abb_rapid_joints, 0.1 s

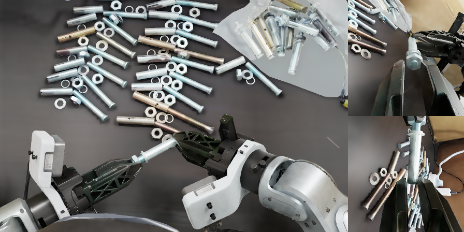R joints -24 -30 17 -7 -40 -30 42, 269 -11 92, 37 80 -47, 48 27 83, 10. L joints 0 50 -22 -22 -82 13 -17, 230 48 96, 59 -79 -15, -43 -46 77, 15. Camera 85 -19 759, 31 3 -95, 9 -100 0
T_ROB_R: MoveAbsJ [-24.3,-29.6,17.2,-6.6,-40.1,-29.6,42.2], vmax, fine, tool0;
T_ROB_R: g_MoveTo 10.3;
T_ROB_L: MoveAbsJ [-0.2,49.7,-22.3,-21.7,-81.7,12.8,-17.5], vmax, fine, tool0;
T_ROB_L: g_MoveTo 15.0;

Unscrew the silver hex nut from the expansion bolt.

T_ROB_R: MoveAbsJ [-24.3,-29.6,17.2,-6.6,-40.1,-29.7,42.2], vmax, fine, tool0;
T_ROB_R: g_MoveTo 0.0;
T_ROB_L: MoveAbsJ [0.1,49.5,-22.1,-21.6,-84.1,13.6,-17.3], vmax, fine, tool0;
T_ROB_L: g_MoveTo 0.0;
